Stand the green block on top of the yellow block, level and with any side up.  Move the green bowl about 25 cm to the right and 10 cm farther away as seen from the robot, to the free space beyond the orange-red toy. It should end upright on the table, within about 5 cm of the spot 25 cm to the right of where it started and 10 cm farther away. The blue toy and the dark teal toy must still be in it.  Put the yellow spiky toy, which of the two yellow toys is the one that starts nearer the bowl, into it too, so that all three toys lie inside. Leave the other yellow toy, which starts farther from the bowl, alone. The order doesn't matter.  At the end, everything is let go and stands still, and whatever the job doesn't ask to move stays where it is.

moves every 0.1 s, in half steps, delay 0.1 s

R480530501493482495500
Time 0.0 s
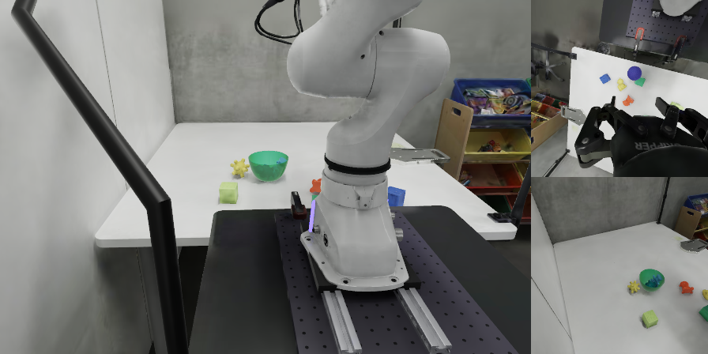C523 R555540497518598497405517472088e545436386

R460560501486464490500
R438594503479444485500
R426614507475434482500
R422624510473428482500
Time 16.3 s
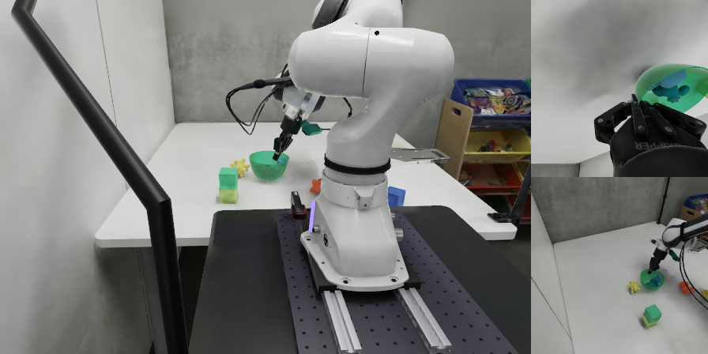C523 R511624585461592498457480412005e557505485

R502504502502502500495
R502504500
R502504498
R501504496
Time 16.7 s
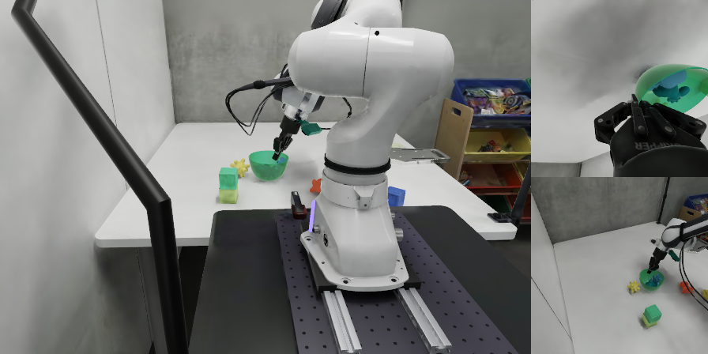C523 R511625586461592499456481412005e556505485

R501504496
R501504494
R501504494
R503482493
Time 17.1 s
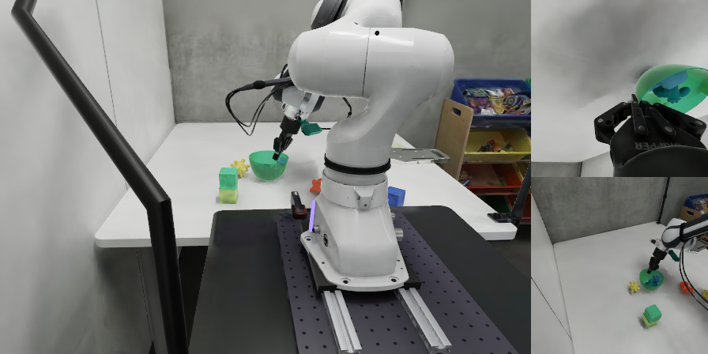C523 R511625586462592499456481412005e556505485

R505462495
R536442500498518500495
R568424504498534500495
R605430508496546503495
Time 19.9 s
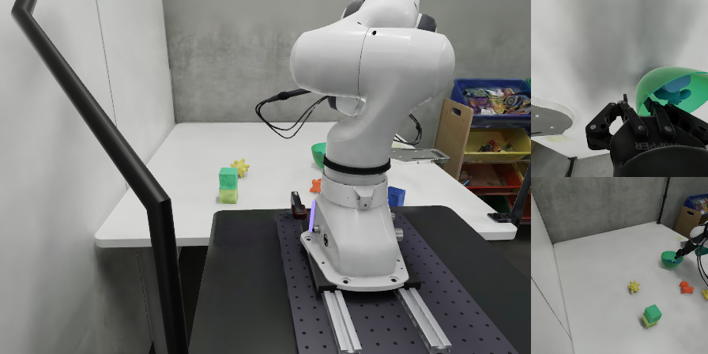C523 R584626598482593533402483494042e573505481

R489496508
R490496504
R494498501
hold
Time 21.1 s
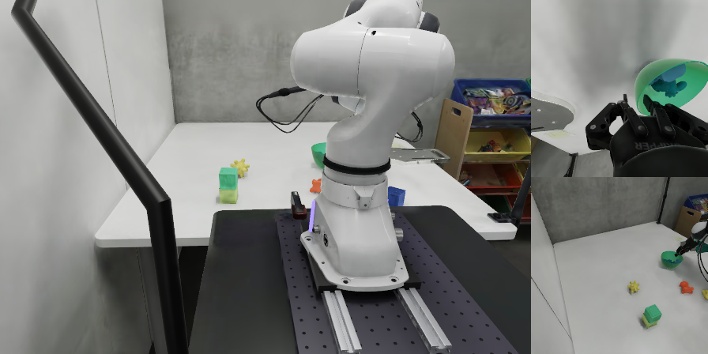C523 R585620600479592535402480494042e574501479

R422388414489504494500
R362426410484508491510
R330460412484512489510
R323482419485516484515
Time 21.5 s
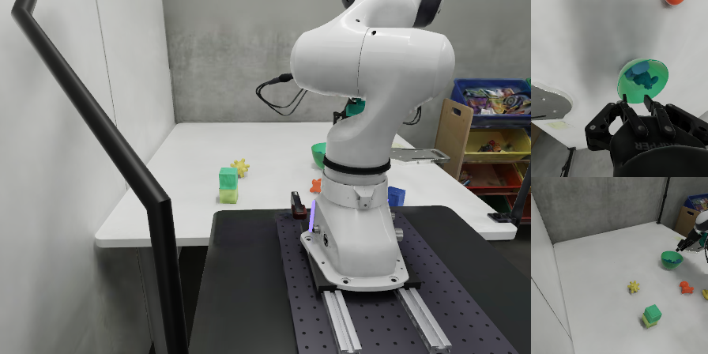C523 R577606595479592532402480494044e572487476

R330492424487516482508
R341490428488518480514
R352486433489518482508
R355482438491516481514
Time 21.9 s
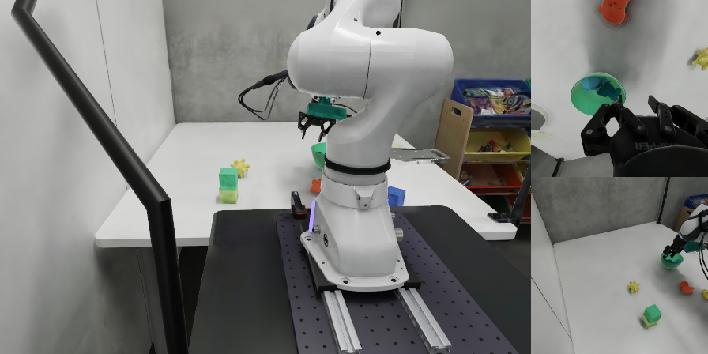C523 R542606587484596524401484500065e552477477

R358480442493516481508
R358480444493516481513
R356482446491516483507
R356482446489516484510
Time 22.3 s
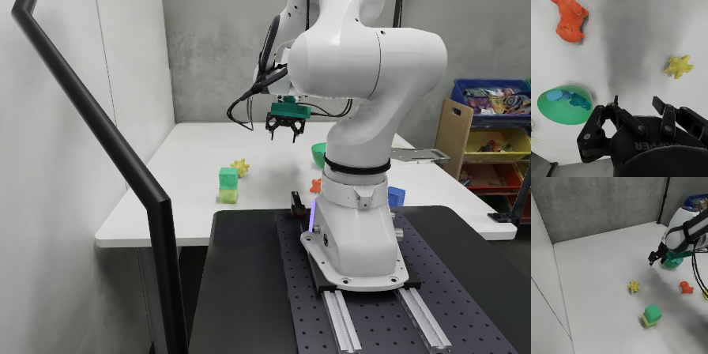C523 R514606581491598520401490506080e533475475

R358482452489516484505
R359486462491516483500
R359494470493516485500
R403524489498512488500
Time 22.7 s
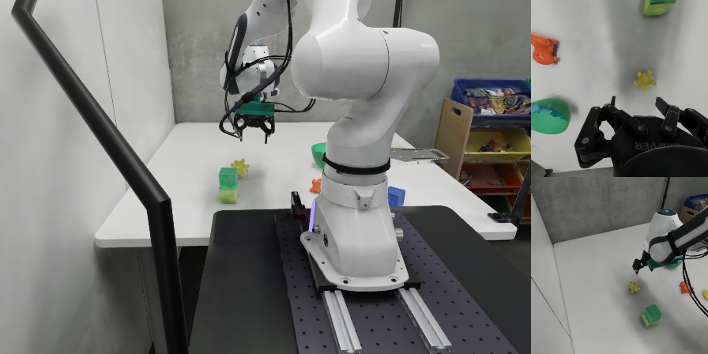C523 R487605572497599513401495511088e518475471

R446554505502510489500
R493552516503508491500
R518536521505508491500
R522512522505506493500
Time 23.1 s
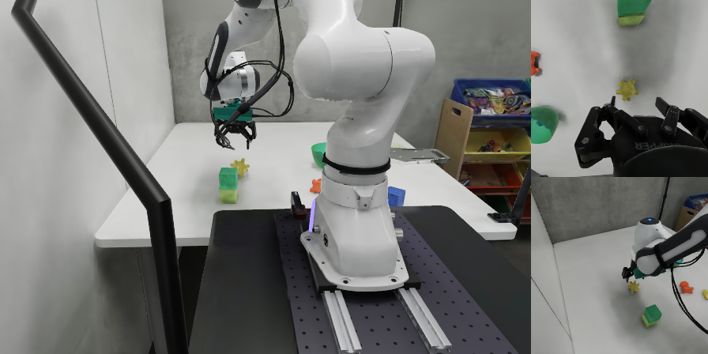C523 R475611569499599511401498513088e511480471

R518496519505506495500
R513490516505506495500
R512490512505506495500
R512494508503504495500
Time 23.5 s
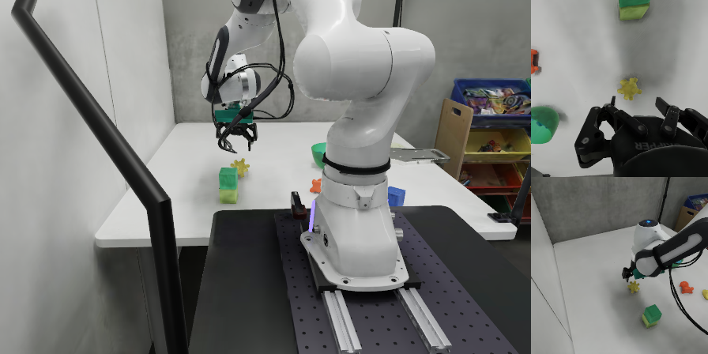C523 R476612571501599512401499514088e510482472

R509496503
R504498499
hold
R499498496
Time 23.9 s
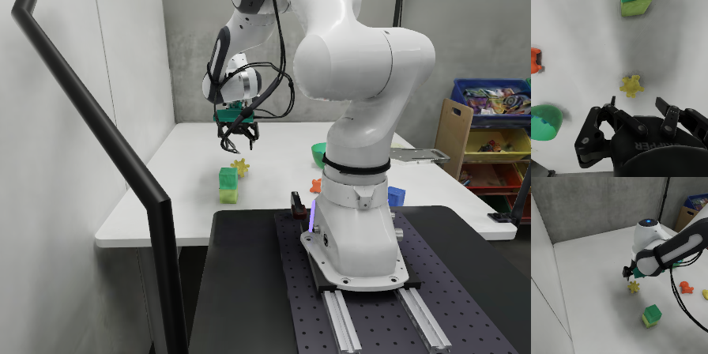C523 R478612572502599513401500516088e510482472

R499498496
hold
hold
hold
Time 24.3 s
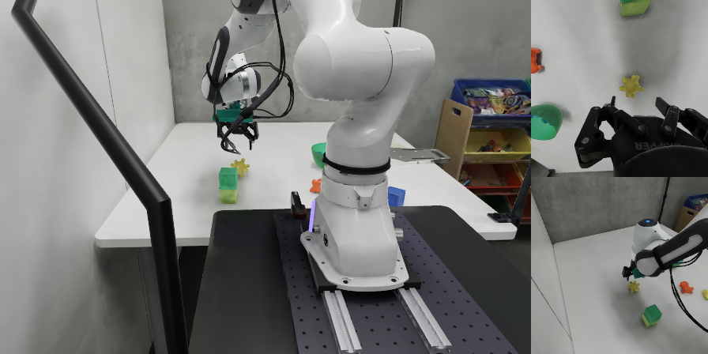C523 R477612572503599513401501515088e510482471

hold
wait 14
R494524509
R491546518500502500500
R488570524
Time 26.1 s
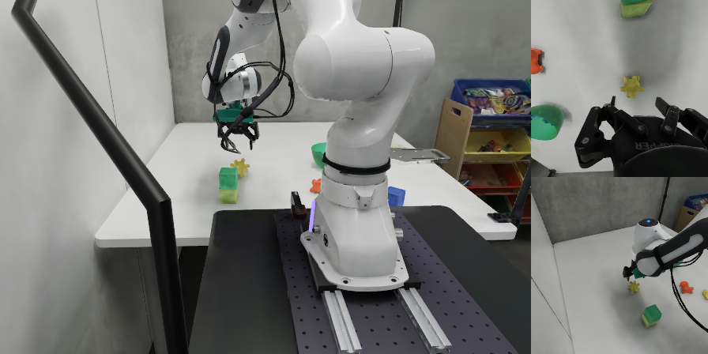C523 R478612572503599513401501516088e510482471

R485588533
R484594537
R487594539
R491584530
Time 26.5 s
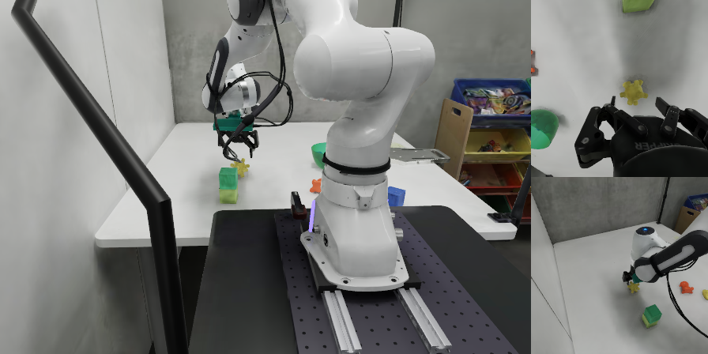C523 R478621572504599512401502515088e509488474

R498576521503504504500
R497554519503504504500
R495534519503504506500
R494520521503504506500
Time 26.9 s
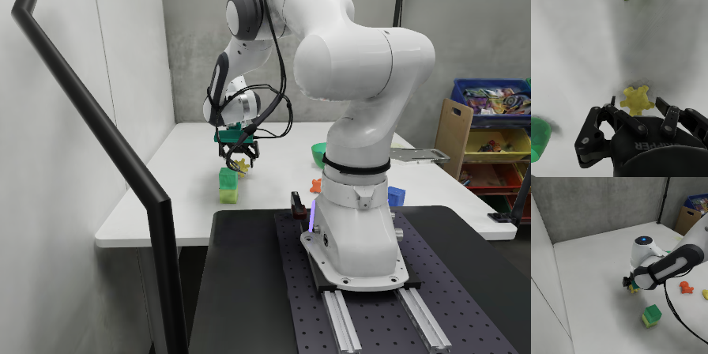C523 R478630572505599512401503515088e508495476

R492512522503504506500
R491512520
R491512518
R493514516
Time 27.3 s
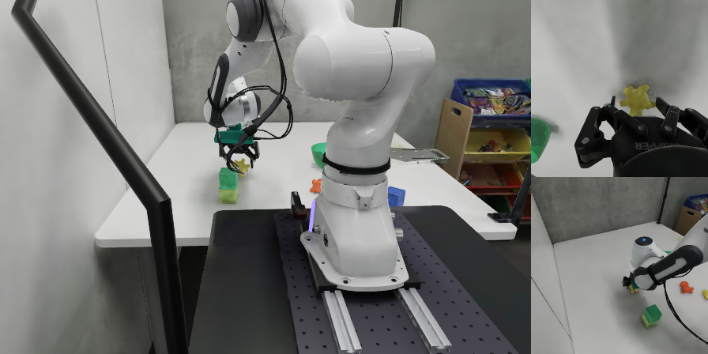C523 R478630573504599513401502516088e508496476

R494512511
R495508507
R496504503
hold
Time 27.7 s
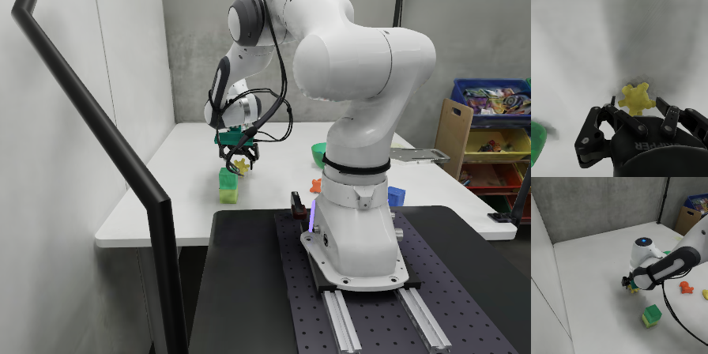C523 R477632575503599513402500517088e509499477

hold
R500496498
R502498498
R502498498
R502498498
R502498498
R502498498
R502498498
R502498498
R502498498
R502498498
R502498498
R502498498
R502498498
R502498498500498498460
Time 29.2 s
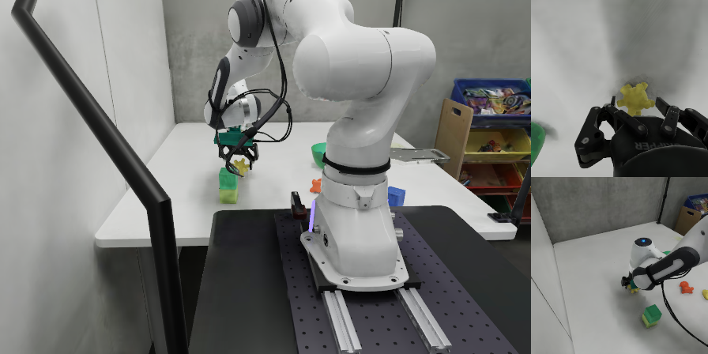C523 R477632575502599513402500517088e509499477

R502498498500498498460
R502498498500498498460
R501500496500498498460
R501500496500498498460
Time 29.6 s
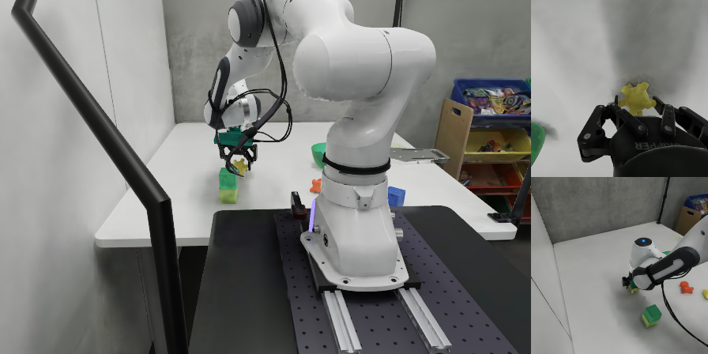C523 R477632575502599513402500517076e509499477

R502500498500498498460
R502500498
R502500498
R504500497
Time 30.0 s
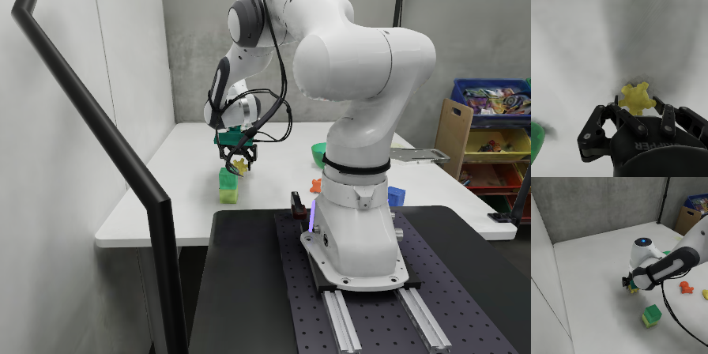C523 R477632575502599513401500517076e509499477

R504500497
R504500497
R504500497
R504500497
R504500497
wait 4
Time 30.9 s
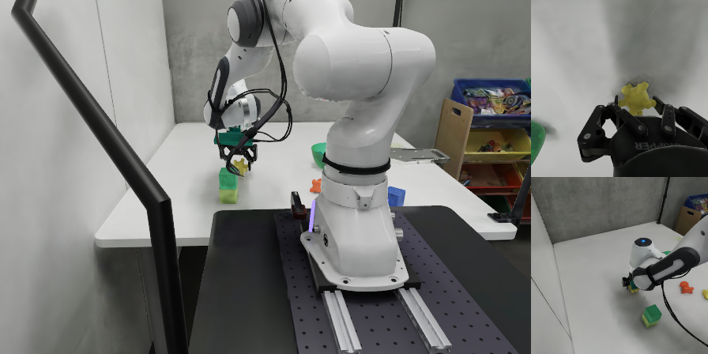C523 R477632575503599513401501516076e508498477

hold
R502464502500502502490
R502428502502504502490
R522390510507512503490
R541364513509520506490
R581374522514526508490
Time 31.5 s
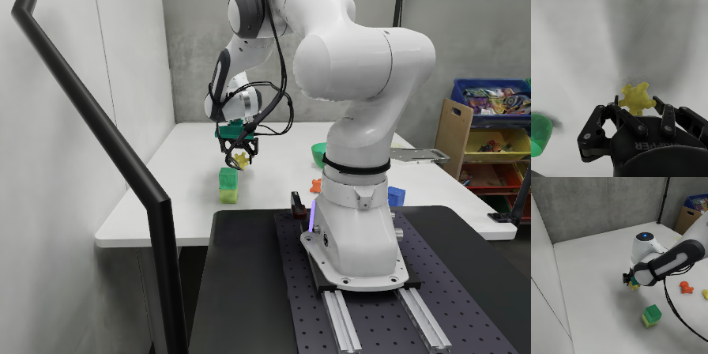C523 R479624576503599515402500518076e510492475

R612396527514530510490
R640432534517532513490
R654460544519534515490
R659476551521534515490
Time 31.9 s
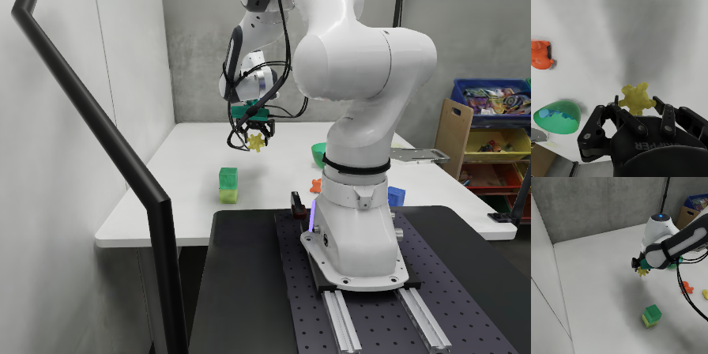C523 R497608581504598521405497531076e516480473

R658482556521532515490
R652480559523530514490
R651478563523530514490
R650474565523530514490
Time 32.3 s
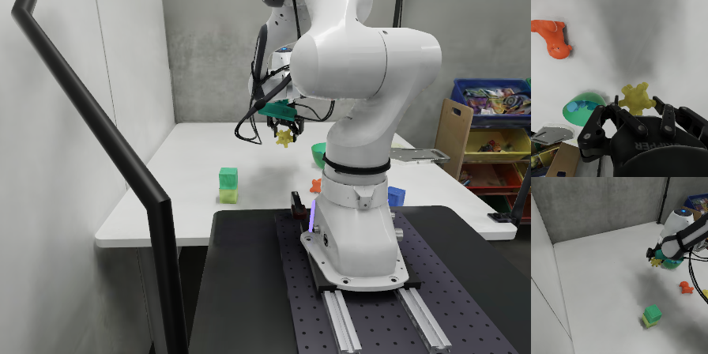C523 R524606588504596529412490546076e527478475

R648474567523528514490
R647476572525528516490
R648476578525528516490
R644496582525526514490
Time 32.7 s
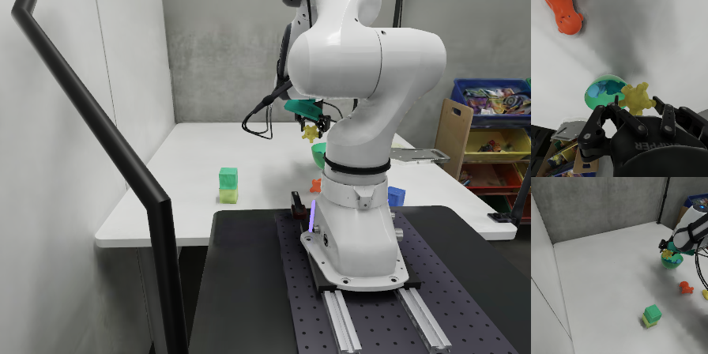C523 R550602595505593537421482558076e538478478

R641518585522524512490
R594554575520516509490
R552580564516510507490
R516568554513504506490
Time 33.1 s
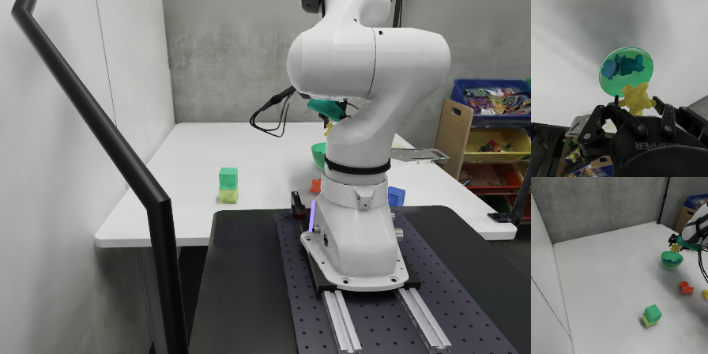C523 R571604600506591541428476565076e548483480

R496544549513502504490
R496518545513502504490
R499502543511502504490
R503496538511502504490
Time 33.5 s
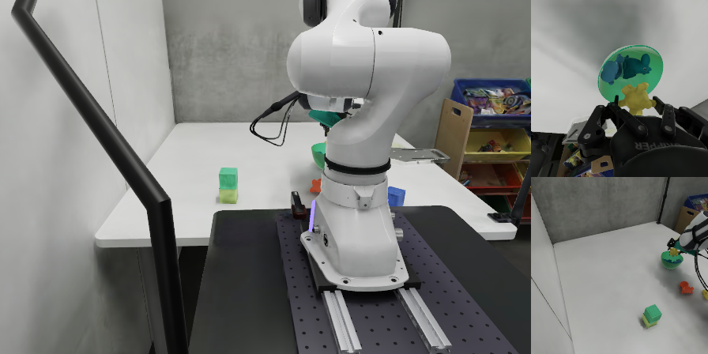C523 R571611602506590542429474565076e550490482

R502498534509502505490
R503502528509502503490
R504502522506500501490
R504502513
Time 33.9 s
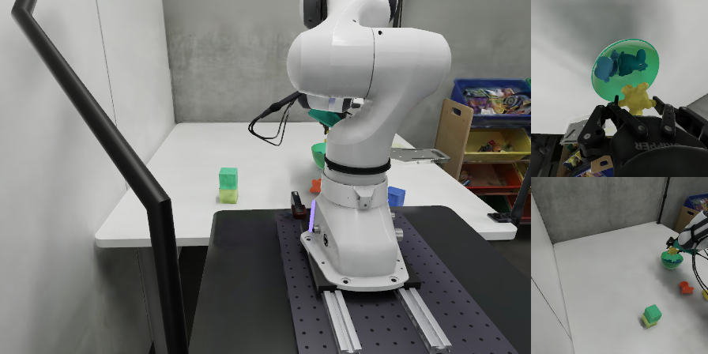C523 R571611605505589545430471565076e550491483

R501500508
hold
R498496498
R497496496
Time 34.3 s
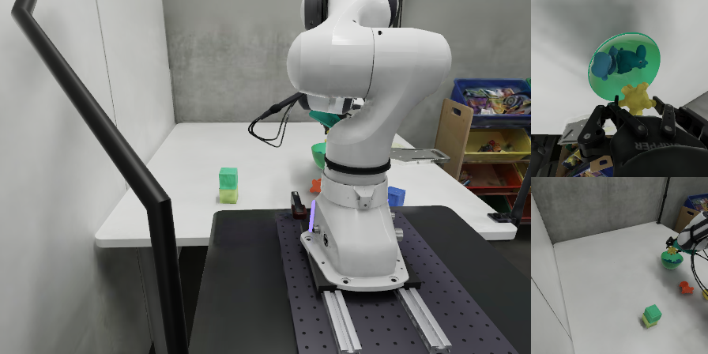C523 R572611607505588546430470565076e551493483

R497498496
R499498494
R499498494
R499498494
R499498494
R499498494
R499498494
R499498494
R499498494
R499498494
R499498496
R499498496
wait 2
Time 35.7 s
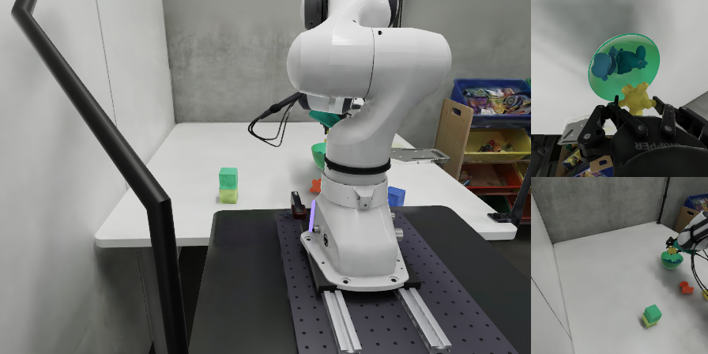C523 R571611606505589546430470565076e551493483

hold
hold
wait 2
R500516500493504495490
R502530498486508488490
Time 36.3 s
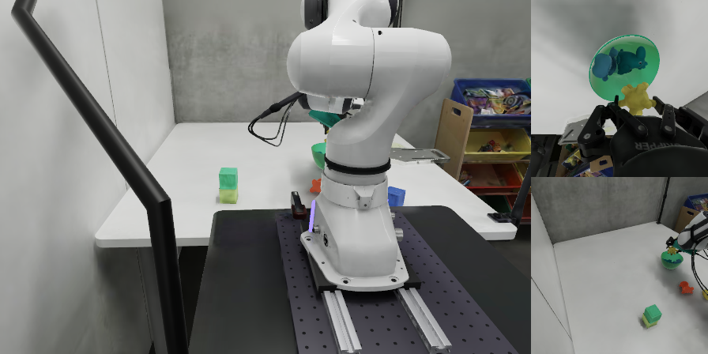C523 R571611606505589546430471565076e550493483

R502544498486510488490
R497552507488508490490
R498556514493506495490
R505556517497506496490
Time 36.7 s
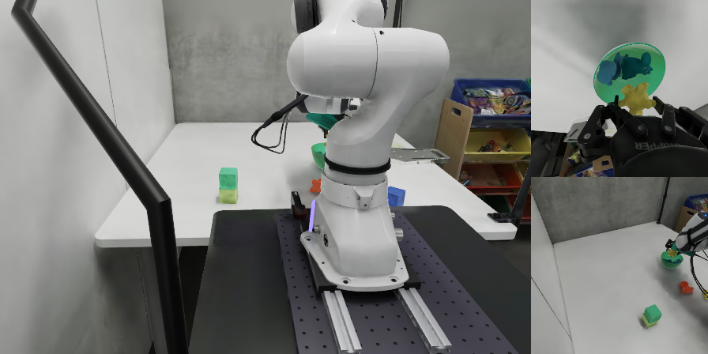C523 R571614604510591541430478567076e545494484

R511554518498506498490
R512550520
R508538521
R503532518
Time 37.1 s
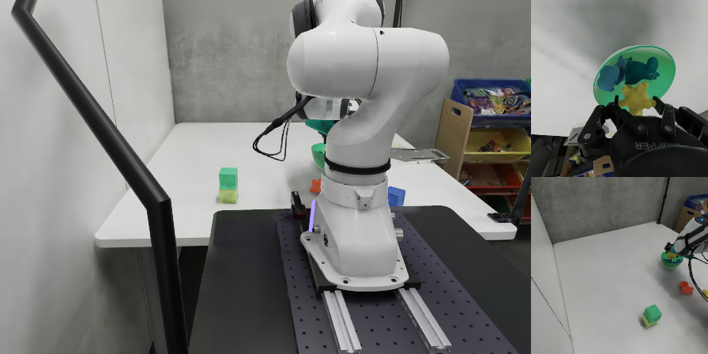C523 R571620604512591539430479568076e544499485

R500530514498504500514
R498530511498504500512
R497528509498504500512
R497520507500502500506
